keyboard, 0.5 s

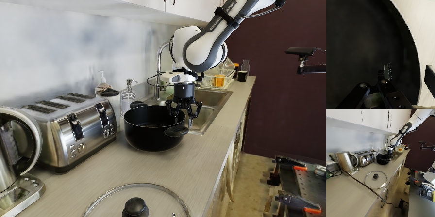R 78 315 727, 0 100 0, 97 0 -26, 44. Camera 396, 0 33 94, 100 0 0

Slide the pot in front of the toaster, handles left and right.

-
